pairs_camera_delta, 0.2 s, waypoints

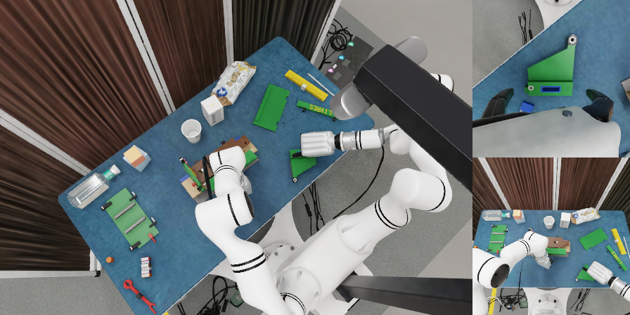R 258 -10 1163, 0 33 94, -100 8 -3, 98, tips -7 44 130, -8 157 136, -15 88 81, -33 87 76, -52 92 73. L -33 59 1141, -36 -51 78, 32 72 62, 7, tips -7 83 134, -5 115 141, 6 89 89, 23 90 84, 42 97 82. Camera 1201, 0 -33 -94

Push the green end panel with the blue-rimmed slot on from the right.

R: position x=+0 y=+0 z=+0 grip=+5 thumb thumb_x=+0 thumb_y=+0 thumb_z=+0 | L: position x=-4 y=+4 z=+7 rotation rx=-0.4 ry=-0.1 rz=+0.2 grip=-7 thumb thumb_x=+0 thumb_y=+0 thumb_z=+0 middle middle_x=+0 middle_y=+0 middle_z=+0
